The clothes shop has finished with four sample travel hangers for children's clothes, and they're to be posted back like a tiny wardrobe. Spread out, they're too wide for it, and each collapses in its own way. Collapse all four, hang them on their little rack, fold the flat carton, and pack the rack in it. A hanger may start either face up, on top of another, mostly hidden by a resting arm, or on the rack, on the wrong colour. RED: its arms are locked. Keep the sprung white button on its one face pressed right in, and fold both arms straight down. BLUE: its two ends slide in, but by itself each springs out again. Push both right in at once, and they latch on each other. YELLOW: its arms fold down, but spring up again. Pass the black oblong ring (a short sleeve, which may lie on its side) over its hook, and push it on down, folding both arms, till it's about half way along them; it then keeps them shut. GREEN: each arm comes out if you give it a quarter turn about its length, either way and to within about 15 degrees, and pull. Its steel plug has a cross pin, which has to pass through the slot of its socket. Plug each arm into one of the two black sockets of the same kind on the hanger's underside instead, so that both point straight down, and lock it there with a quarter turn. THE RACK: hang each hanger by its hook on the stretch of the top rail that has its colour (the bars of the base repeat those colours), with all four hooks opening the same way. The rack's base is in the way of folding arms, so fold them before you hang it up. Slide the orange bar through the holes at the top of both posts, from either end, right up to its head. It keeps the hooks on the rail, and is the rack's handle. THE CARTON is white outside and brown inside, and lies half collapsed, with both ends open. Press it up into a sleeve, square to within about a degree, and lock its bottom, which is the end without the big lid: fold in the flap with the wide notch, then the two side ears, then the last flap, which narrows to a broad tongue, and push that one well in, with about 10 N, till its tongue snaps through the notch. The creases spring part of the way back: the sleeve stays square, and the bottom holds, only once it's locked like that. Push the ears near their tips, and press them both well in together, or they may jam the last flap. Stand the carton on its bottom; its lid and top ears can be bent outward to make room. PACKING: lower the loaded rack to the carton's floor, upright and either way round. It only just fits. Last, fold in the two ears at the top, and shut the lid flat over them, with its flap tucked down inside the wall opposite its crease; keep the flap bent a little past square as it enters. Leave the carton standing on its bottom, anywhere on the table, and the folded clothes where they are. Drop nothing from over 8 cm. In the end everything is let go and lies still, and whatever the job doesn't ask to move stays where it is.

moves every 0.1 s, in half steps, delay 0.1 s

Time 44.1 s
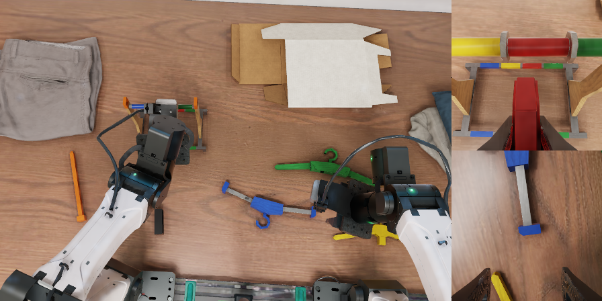C573 R552710281468594508527501596049 L464701325499571570600501500016

L516474531508504495490
L514478531508504495490
L514478529508504495490
L513478521506504496490
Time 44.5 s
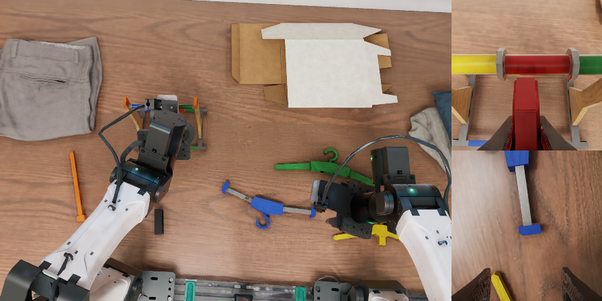C573 R552710281468594508527501596049 L465701327499571571600501501016

L513476517506504496490
L513474517506504496490
L513474517506504496490
L513472517506504496490
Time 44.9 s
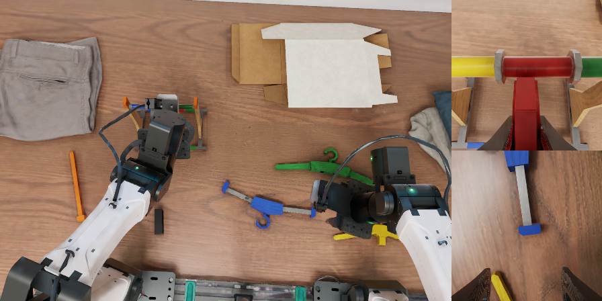C573 R552710281468594508527501596049 L465701328499571571600501500016

L509476513506502498490
L505486508
L502496502
hold
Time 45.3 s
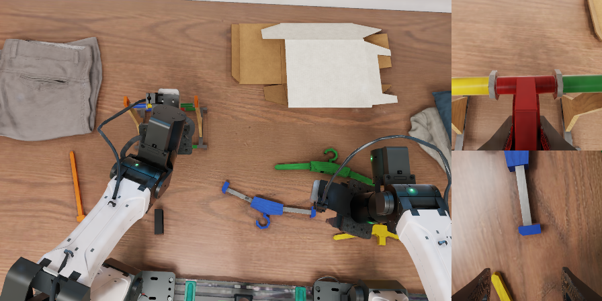C573 R552710281468594508527501596049 L466698330501569572600499499016

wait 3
L500502504
L500504506
L501508508
L499508510
L499508512
L499508512
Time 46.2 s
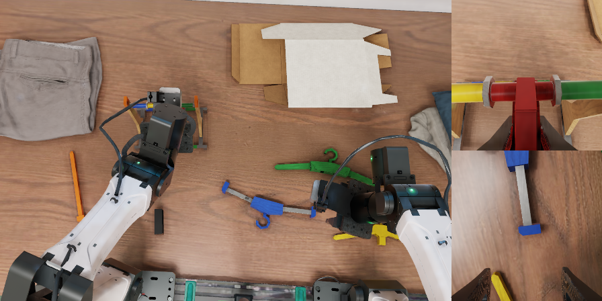C573 R552710281468594508527501596049 L467699331501569572600499499016

L499508512
L497508510
L497512508
L498516504
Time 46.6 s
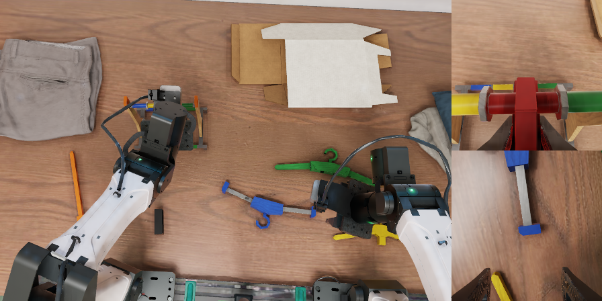C573 R552710281468594508527501596049 L466700333501569572600500499016

L498516500
L496516496
L496516494
L496516494
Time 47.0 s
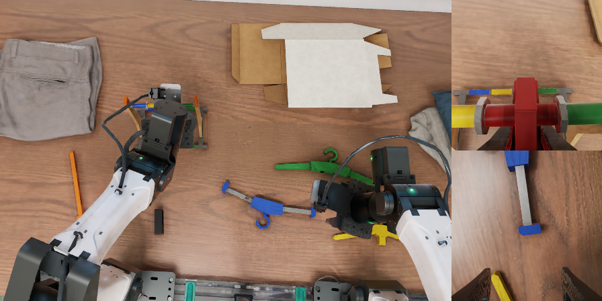C573 R552710281468594508527501596049 L467701334501568573600499499016

L495516492
L496514494
L495514492
L495514492
L495514492
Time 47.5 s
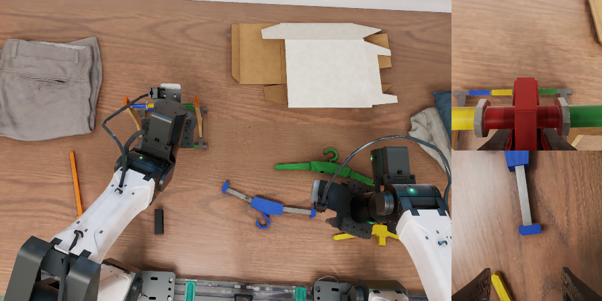C573 R552710281468594508527501596049 L467701334501568573600499499016

L497512492
L498508494
hold
hold
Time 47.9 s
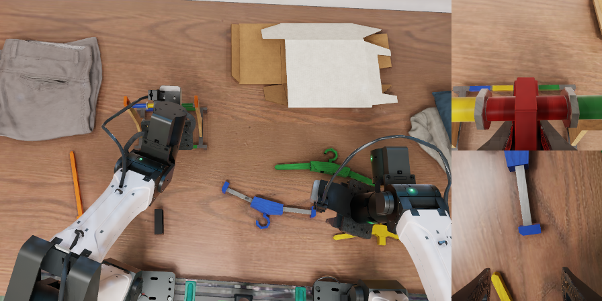C573 R552710281468594508527501596049 L466702333501569573600500499016

hold
L500502498500500500514
L500502498500500500514
L500502498498500500511
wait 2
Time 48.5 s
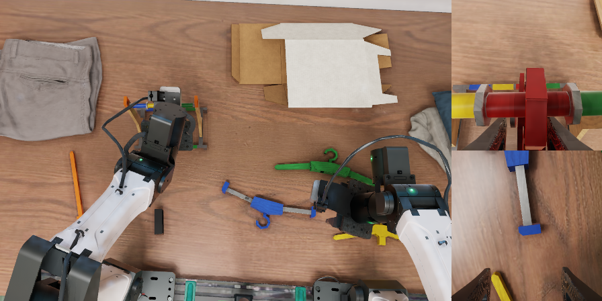C573 R552710281468594508527501596049 L466703333501569573600500499028

hold
L501480484
L500466468
L501442460506500498500
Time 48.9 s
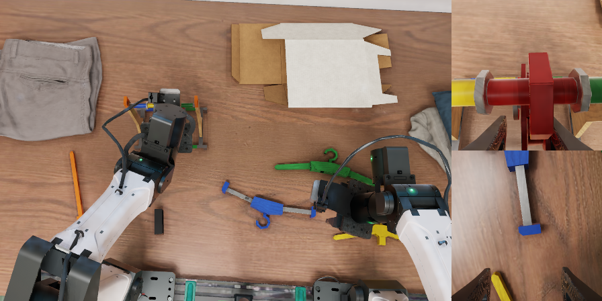C573 R552710281468594508527501596049 L465704331500572570600501499028

L505430460510500495500
L507434453508500495500
L503438454508498495500
L526476446501504480521
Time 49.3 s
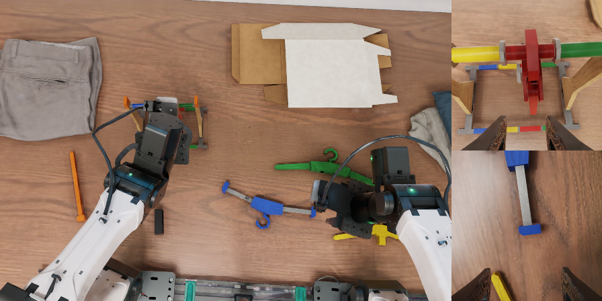C573 R552710281468594508527501596049 L465696322502572569600501497028

L550514436492512466521
L567556419479522455510
L578572410472528448500
L586568410472530444500
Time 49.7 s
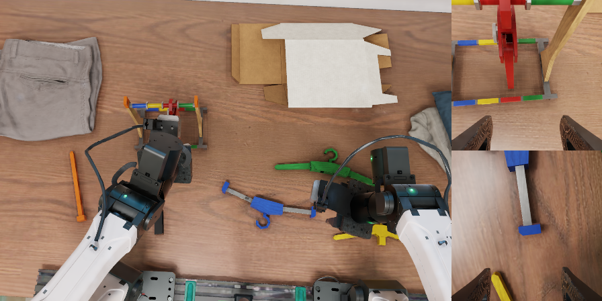C573 R552710281468594508527501596049 L470699312515574565599488491049

L590564410470530440500
L584558412470530444500
L578552414470528450500
L556528440480520465500
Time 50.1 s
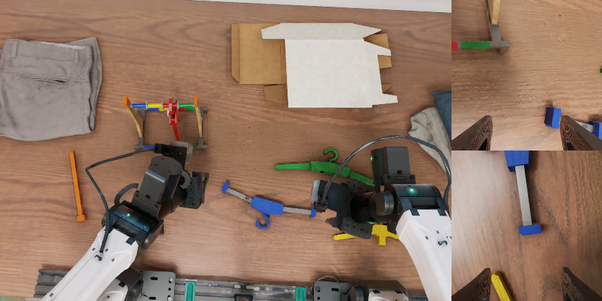C573 R552710281468594508527501596049 L481711300544574551590460481049

L535512461485512479500
L521500483491504487500
L515498489495502492500
L511500491496502494500
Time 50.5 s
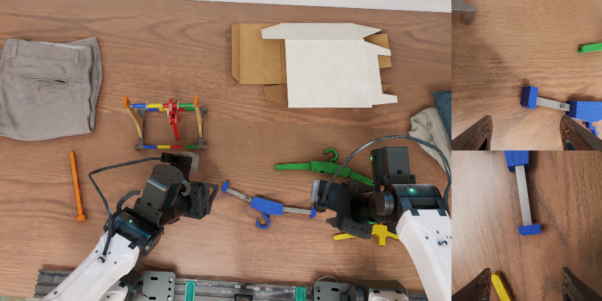C573 R552710281468594508527501596049 L486713295554572544584450479049

L507502491
L506502494
L504502496
hold
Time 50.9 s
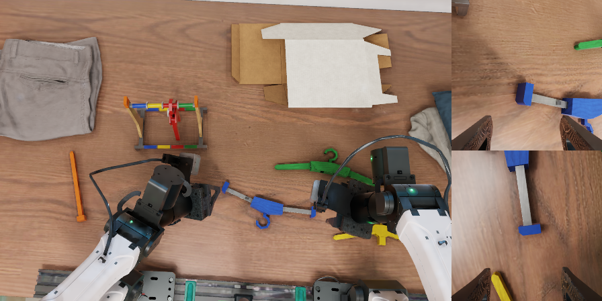C573 R552710281468594508527501596049 L487714294556572542583448479049

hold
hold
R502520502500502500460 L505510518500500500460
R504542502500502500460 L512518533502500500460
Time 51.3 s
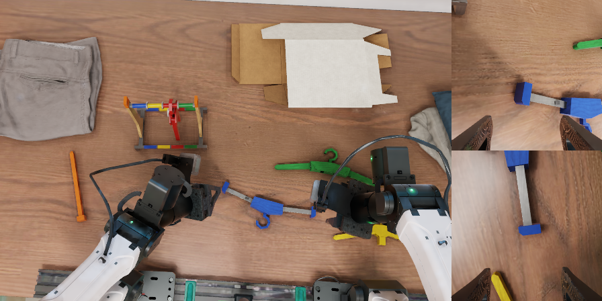C573 R552710280468594508527501596038 L487714294556571542582448479038

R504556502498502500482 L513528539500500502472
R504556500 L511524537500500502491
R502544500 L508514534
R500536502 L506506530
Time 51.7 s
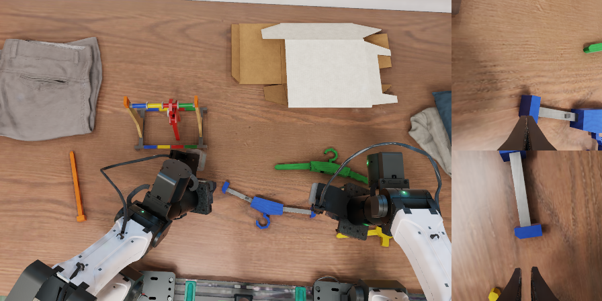C573 R553718281468594508528501596009 L490720297556573540583448480000

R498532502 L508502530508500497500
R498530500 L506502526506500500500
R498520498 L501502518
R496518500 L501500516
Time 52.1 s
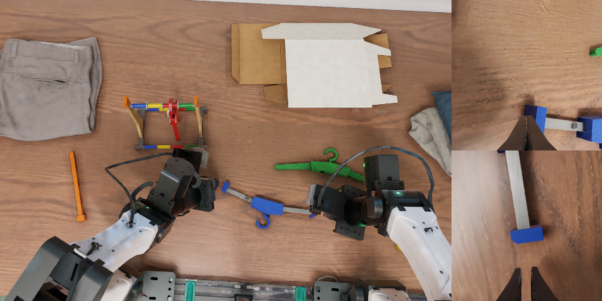C573 R553722281468594508528501596009 L491723299556572540582447479000

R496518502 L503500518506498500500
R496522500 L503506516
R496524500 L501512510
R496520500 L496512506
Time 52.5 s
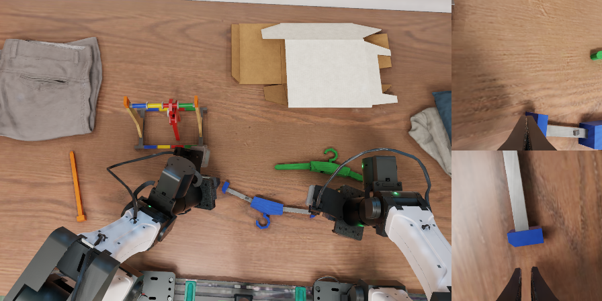C573 R553724281468594509528501596009 L492724300557571541582447478000

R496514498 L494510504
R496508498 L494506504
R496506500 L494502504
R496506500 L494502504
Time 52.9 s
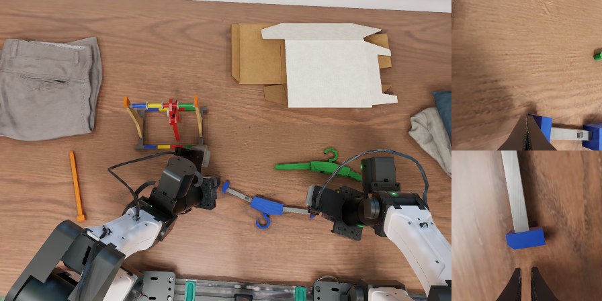C573 R553726281468594508528501596009 L492725300557571541582447478000

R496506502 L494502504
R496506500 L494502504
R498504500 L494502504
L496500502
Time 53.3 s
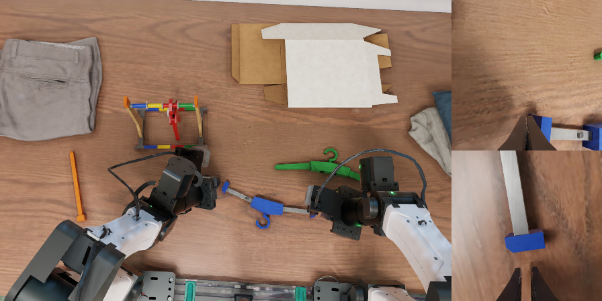C573 R552726281468594508528502596009 L492725300557571541582447478000

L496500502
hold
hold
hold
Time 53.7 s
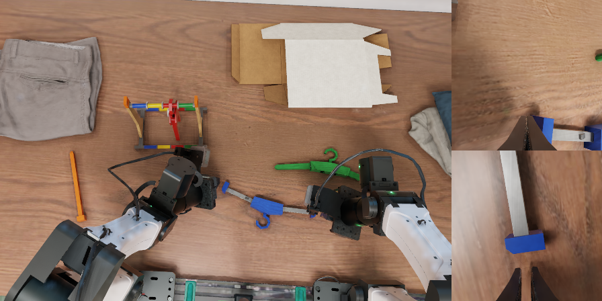C573 R552727281468594507528502596009 L491725301556571542582447479000

R490502503 L506504498
R480504505 L514508495
R468504508 L526508492
R465502508 L535506488
R463500511 L539502489
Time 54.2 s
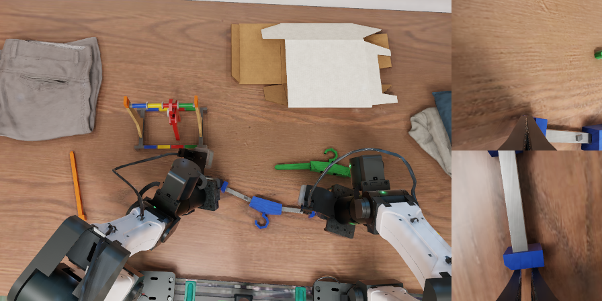C573 R549727282469595507526501597009 L494726300556572542583448478000

R459496515500506502500 L545498491
R457494521500506502500 L550494495
R455492523500506502500 L554488498502498494500
R468488526502506504500 L545484507504498494500
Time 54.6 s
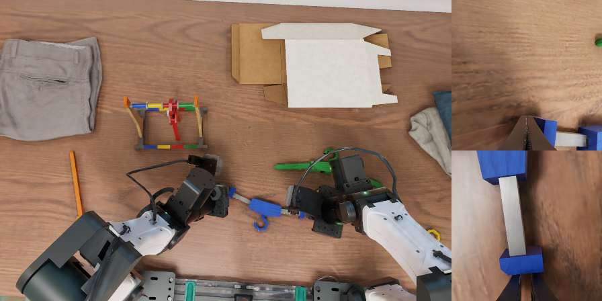C573 R543729282470595506526502597009 L498728296554574541584451479000

R468486528504506504500 L543484507502498494500
R468486526504504504500 L544484505502500494500
R464486527504504506500 L548482503501500492500
R472486524504504506500 L540484505501502492500
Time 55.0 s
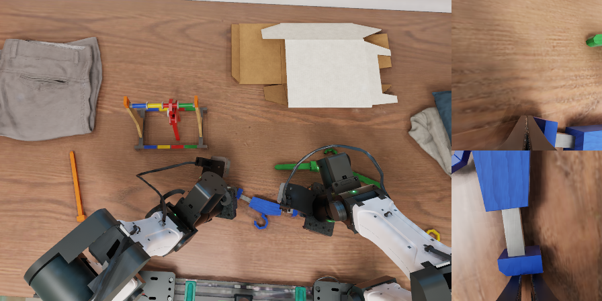C573 R539729283471596506527502596009 L502728296553573542585451479000

R474486524504502506500 L538484505501502492500
R474486524502502506500 L538484505502502494500
R475486522502500506500 L538484503502502494500
R473486522504500506500 L538484503501502492500
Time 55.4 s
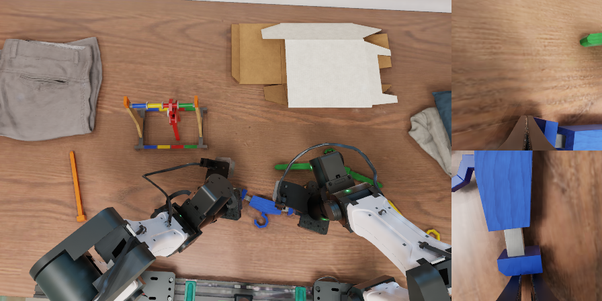C573 R537729284471596506528502596009 L504728295553573543585451479000

R471486522504500506500 L540484503501502492500
R473486522504500506500 L538484503499504492500
R479486521504500506500 L534484504500504494500
R481486519504500506500 L530484504500504494500
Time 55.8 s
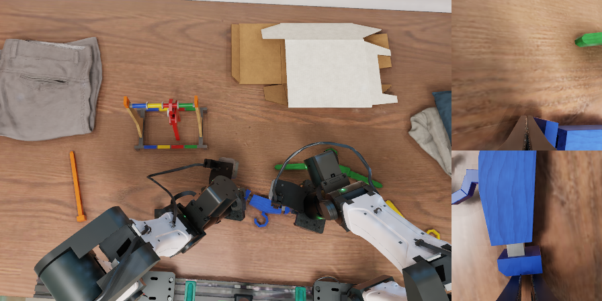C573 R535729285471596506529502596009 L506728295552573544585451480000

R481486519504500506500 L530484502501504492500
R483486519504500506500 L528484502501504492500
R483486519504500506500 L528484502499504492500
R485486517504498506500 L526484502499504492500
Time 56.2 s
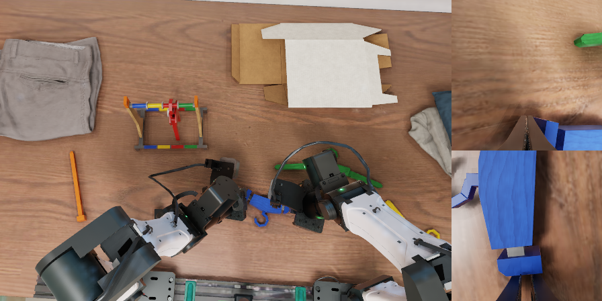C573 R534729285472596506529502596009 L507728295552573544585451480000

R487486515504498506500 L520486503500504494500
R491492509 L512494497
R492494505 L508496495
R492494505 L508496495
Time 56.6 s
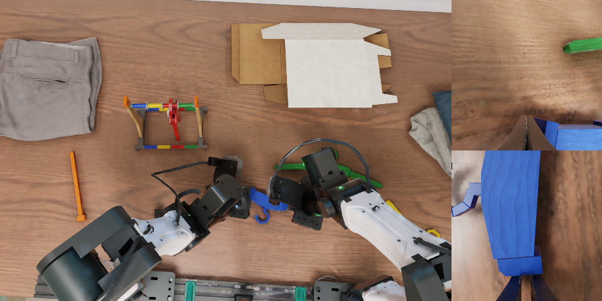C573 R534728286471595508529501596009 L509727296554572544584450480000

R492494505 L508496495
R494494502 L508496497
R494496502 L508494497
R494496502 L508494497
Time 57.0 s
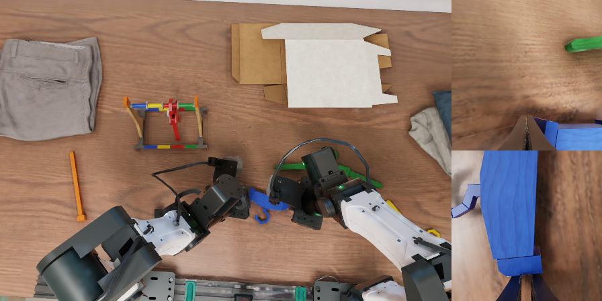C573 R534728287471595508529501596009 L509727296553573544584450480000

R494496500 L508494497
R494496502 L508494497
R494496502 L508494497
R494496502 L508494497
R494496502 L508494497
R494496502 L508494497
R494496500 L508494497
R494496502 L508494497
R506494498 L496494502
R516494495 L486492505
R526492492 L476490508
R533492488 L467490510
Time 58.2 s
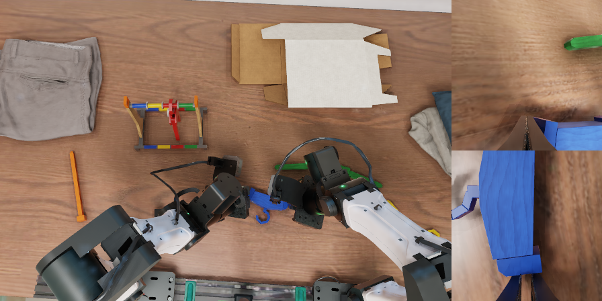C573 R534728287469595508529502596009 L509727296555572541583448480000

R529496486 L466494508506500504500
R527506484500500494500 L466506504505498508500
R525484482497500490500 L464484502505496510500
R525460480497502490500 L464456502505494510500
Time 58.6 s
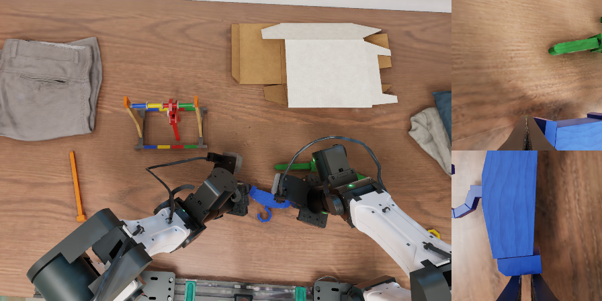C573 R534725287465593508527502596009 L509724296560570539580444477000

R505440492496508478540 L436424504504478496540
R490440497496512464540 L406414506503462486540
R474460500488522447529 L365426495496444476524
R472478508485534431511 L342454479486436473500
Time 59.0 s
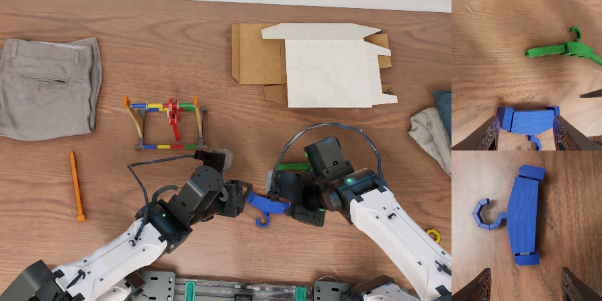C573 R528713286467594503524505597051 L504707293564565541575437481039

R469514510487536431505 L342472477480434471500
R469534510496536438500 L356476480480438469500
R500536506501530452500 L405502491485456481500
R530526506505524464500 L450524497490474495500
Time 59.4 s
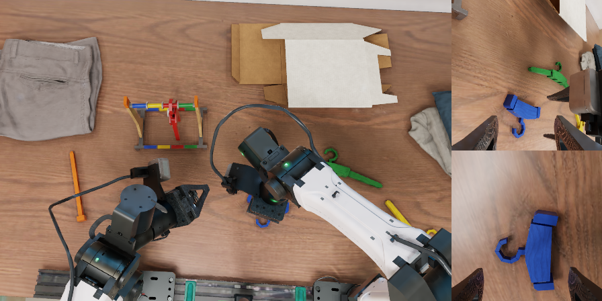C573 R513711286487599496533508594059 L482693289563554556562422506040

R551518507508518469500 L474544502488484505500
R550516505508510471500 L470548506489484511500
R548516505506506474500 L467548510491482513500
R546516503506504474500 L467548510493482513500
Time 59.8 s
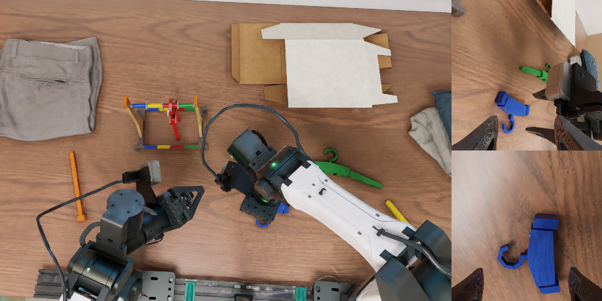C573 R513712286492600496540507592059 L481692288566551556557418508040

R540514505506504477500 L471546510493484513500
R534514504507502481500 L475534510497486510500
R528512502505500486500 L481516509501488508500
R522512498501500488500 L486510507500492506500
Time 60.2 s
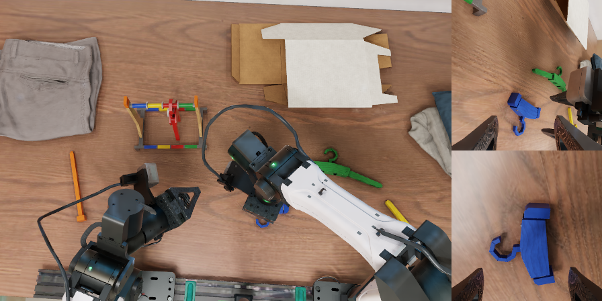C573 R516712287497600498542503591059 L479697288562555556559420514040

R514508499499500492500 L492504505500496504500
R506504500 L496502502
hold
hold
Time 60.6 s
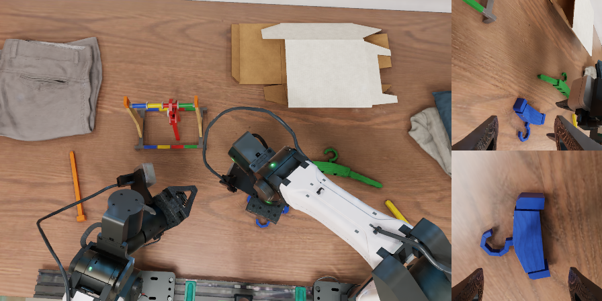C573 R518713287502600499542500591059 L477697289559556558560421515040

hold
hold
R486524505500498502486
R477544510500496502486
R475554510500496502493
